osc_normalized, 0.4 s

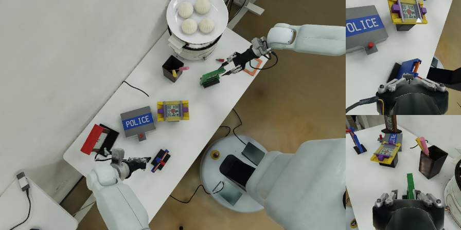R 471 -299 171, 39 61 -69, 81 -58 -6, 40. L 498 256 179, -25 -44 -87, -81 -40 43, 0. Camera 434 161 1176, 10 -13 -99, -80 -60 0

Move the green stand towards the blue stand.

[0.014, -0.095, -0.006, -0.048, -0.020, 0.065, 0.11, 0.000, 0.000, 0.000, 0.000, 0.000, 0.000, 1.00]
